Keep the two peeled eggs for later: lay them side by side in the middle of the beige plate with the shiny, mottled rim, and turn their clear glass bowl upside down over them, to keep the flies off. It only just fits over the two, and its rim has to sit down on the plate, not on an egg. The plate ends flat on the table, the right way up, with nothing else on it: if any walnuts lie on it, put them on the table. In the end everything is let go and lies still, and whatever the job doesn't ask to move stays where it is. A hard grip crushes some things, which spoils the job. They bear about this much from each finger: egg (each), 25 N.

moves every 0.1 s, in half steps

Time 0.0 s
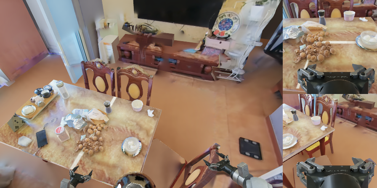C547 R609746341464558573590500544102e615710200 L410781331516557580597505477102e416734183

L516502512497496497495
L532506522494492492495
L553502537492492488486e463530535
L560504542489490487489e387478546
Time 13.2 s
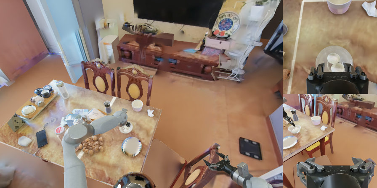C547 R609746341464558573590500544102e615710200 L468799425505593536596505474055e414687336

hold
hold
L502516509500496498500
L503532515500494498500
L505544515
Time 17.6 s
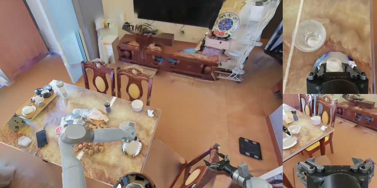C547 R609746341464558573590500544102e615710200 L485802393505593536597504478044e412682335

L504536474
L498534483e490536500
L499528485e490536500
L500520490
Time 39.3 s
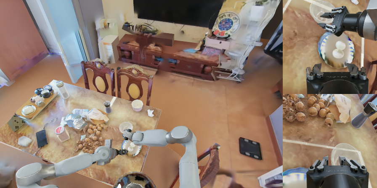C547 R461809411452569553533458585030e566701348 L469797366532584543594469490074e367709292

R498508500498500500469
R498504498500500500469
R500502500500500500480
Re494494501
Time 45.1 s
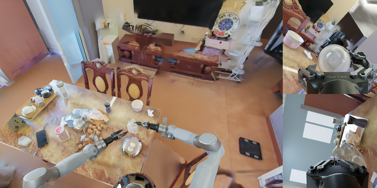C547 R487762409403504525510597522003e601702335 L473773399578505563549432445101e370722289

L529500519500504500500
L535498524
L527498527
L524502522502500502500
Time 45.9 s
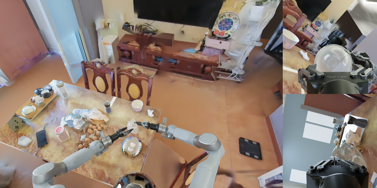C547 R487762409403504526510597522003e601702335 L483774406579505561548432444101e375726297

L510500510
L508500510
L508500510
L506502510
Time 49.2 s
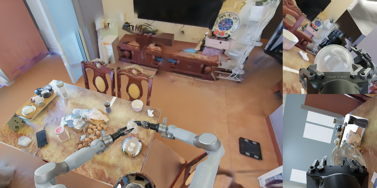C547 R487761409403504525509597522038e601702335 L485774408579505561547433443097e377728297

R532478493500500500511
R558458487500500500529
R573444478500500500524
R581436477500500500537
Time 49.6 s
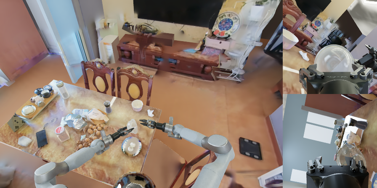C547 R500753406403504526510597522071e610696328 L484774408579505561547433443097e377728297

R577438477500500500526
R557450482500500502525
R540464487500500502514
R515482489500498500507e508482492
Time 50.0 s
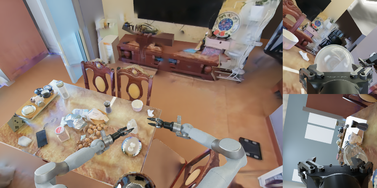C547 R512745403404504526510597521099e618690321 L485774408579505561547433443097e377728297

R503492495e498486502
R495496497
R497496497
R497496497
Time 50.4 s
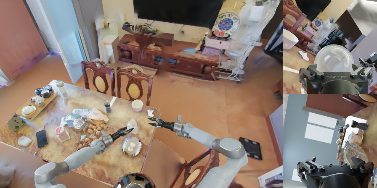C547 R512745403403505526510597521100e618688321 L485774408579505561547433443097e377728297

R497496497
hold
hold
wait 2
L499506494501508513490
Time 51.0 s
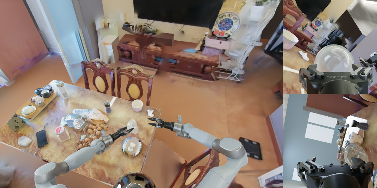C547 R512744402403504525510597521100e618688321 L485774407580506559548433443097e376727298

L501514486502518525490
L495510487504522530490
L493512486505522530490
L493514486505520530490
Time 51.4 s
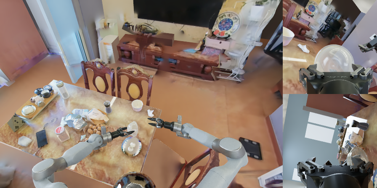C547 R512744402403504525510597521100e618688321 L485777404585523547551446433097e376721300

L495514485504520530490
L496512483504522530490
L495512485504522530490
L497514485504522530490e507484516
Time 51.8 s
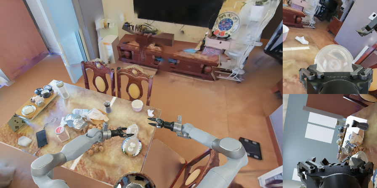C547 R512744402403504525510597521100e618688321 L485781400585541534550459423097e376715304

L500512484504522530490e508486518
L499508487504520530490
L499506487505522530490
L500512482504522530490
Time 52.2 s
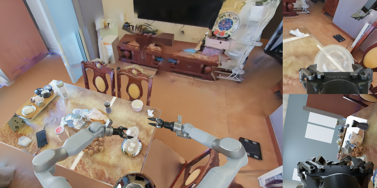C547 R512744402403504525510597521100e618688321 L484783396578559522545473415097e378710309

L500514482504522530490
L498514483504522530490
L498512483504522530490
L498514483504522530490
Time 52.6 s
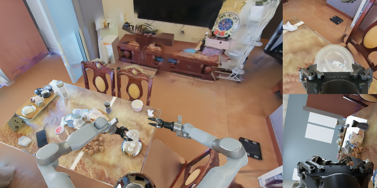C547 R512744402403504525510597521100e618688321 L484786393568572513536483408097e382705315

L498514481504522530490
L498514481503522531490e534446539
L498514483503522531490e540440540
L495516485503522531490
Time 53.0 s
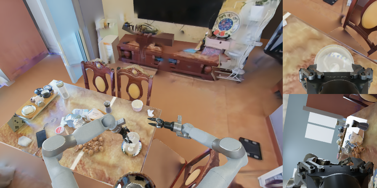C547 R512744402403504525510597521100e618688321 L484790389549587505521494402097e391694323

L493518484503520531490
L493518484503522531490
L495518487504522530490e560444534
L497524487502514519490e544456524
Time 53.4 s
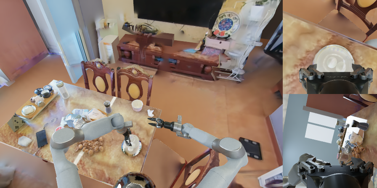C547 R512744402403504525510597521100e618688321 L485793385531595501507499400097e400687330

L490528491504506511490
L490528490501500506490
L496522491
L497518495e517480506
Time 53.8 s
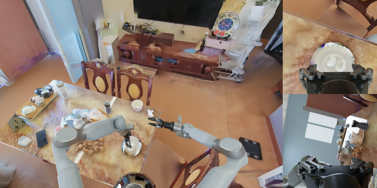C547 R512744402403504525510597521100e618688321 L484798384528596501505499400097e403685331

L496518499e521472507
L493514505
L493512505
L496514501
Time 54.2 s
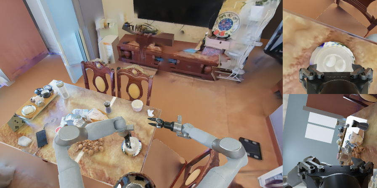C547 R512744402403504525510597521100e618688321 L484800384527596501505500400097e405682332

L496514499e517482506
L496510501e517478506
L490502506
L494500507
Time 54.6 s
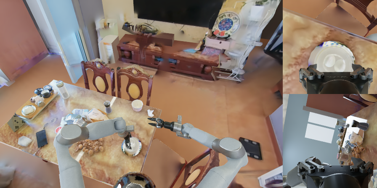C547 R512744402403504525510597521100e618688321 L484802383527596501505499400097e407680333

L495500503
L497500503
L497500503
L497500503
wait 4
L502514500
L504526501
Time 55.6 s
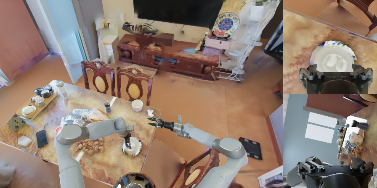C547 R512744402403504525510597521100e618688321 L484803384527596502506500400097e408681333

L503534497
L501530496e519500508
L500524500e521494509
L500518502
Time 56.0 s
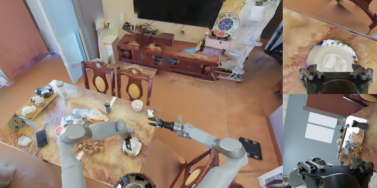C547 R512744402403504525510597521100e618688321 L484809384527596501506500400097e411682335

L500510502
L500512498
L501514496e515492505
L500516498e519490506
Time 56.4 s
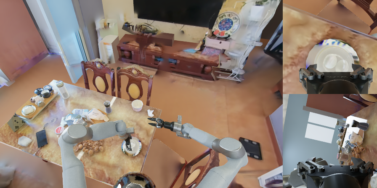C547 R512744402403504525510597521100e618688321 L484811383527596501506499400097e413682335

L498514500
L500508502
L500506498
L501504496
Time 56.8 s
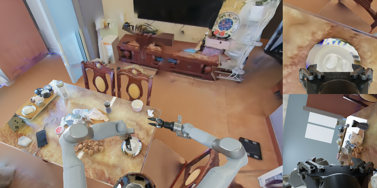C547 R512744402403504525510597521100e618688321 L484812384527596501506500400097e414682336

L500504498
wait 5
L500502500
L500502500500502500514
L500502500500502500505
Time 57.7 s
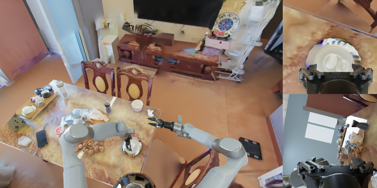C547 R512744402403504525510597522100e618688321 L484813384527596501505500400098e414682336

hold
hold
hold
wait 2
L500484498
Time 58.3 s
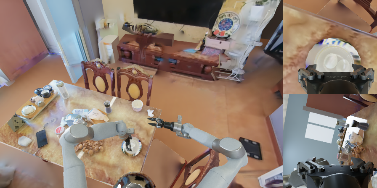C547 R512744402403504525510597522100e618688321 L484813384527596501505500400100e414681336

L500466500
L494436501
L489418502
L473410500e474432471
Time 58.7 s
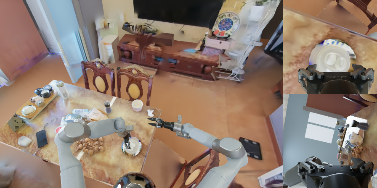C547 R512744402403504525510597522100e618688321 L482800384527596501505500400100e411673333

L458414497e467432464
L443424497
L446432496
L460448495
